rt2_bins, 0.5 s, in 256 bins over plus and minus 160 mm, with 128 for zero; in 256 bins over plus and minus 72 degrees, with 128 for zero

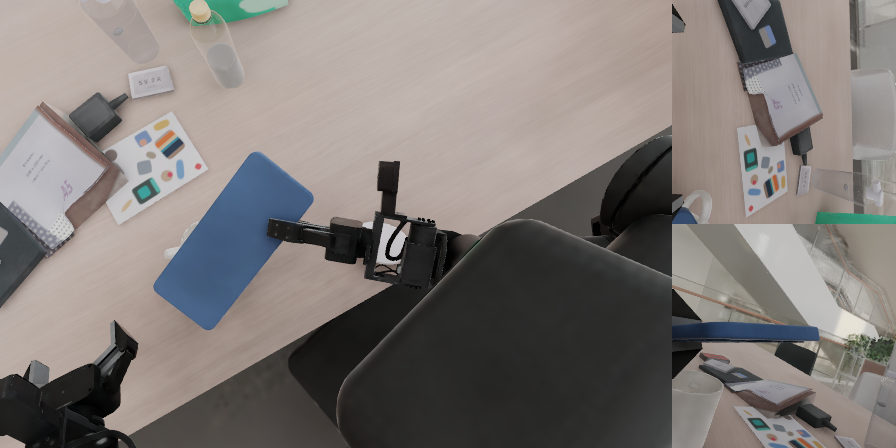R 293 24 191, 79 62 -1, 18 -25 -95, 10. L 357 332 207, 79 -19 -58, -25 -97 -2, 106. Camera 158 31 833, 13 -11 -99, -66 -75 0

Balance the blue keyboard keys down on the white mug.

0 151 150 102 142 139 130 255 128 128 128 128 128 128 0
